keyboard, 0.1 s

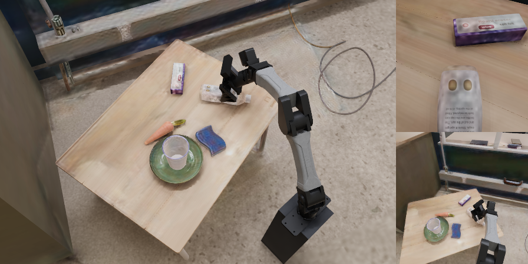R 109 1268 918, -74 65 13, 18 1 98, 74. Camera 1311, 0 87 50, 100 0 0

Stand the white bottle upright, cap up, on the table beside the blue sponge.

> a1 f3 x1
